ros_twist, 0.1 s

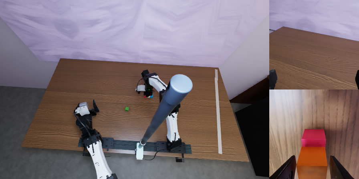R 401 -82 44, -1 0 -100, 100 1 -1, 39. L 223 336 206, 95 29 -11, 29 -95 7, 96. Camera -100 18 1009, 49 1 -87, 5 -100 2

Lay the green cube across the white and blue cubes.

right_twist: {linear: {x: 0.012, y: 0.012, z: 0.024}, angular: {x: 0.02, y: -0.10, z: 0.06}}
right_gripper: {position: 0.060}
left_twist: {linear: {x: 0.000, y: 0.000, z: 0.000}, angular: {x: 0.00, y: 0.00, z: 0.00}}
left_gripper: {position: 0.096}
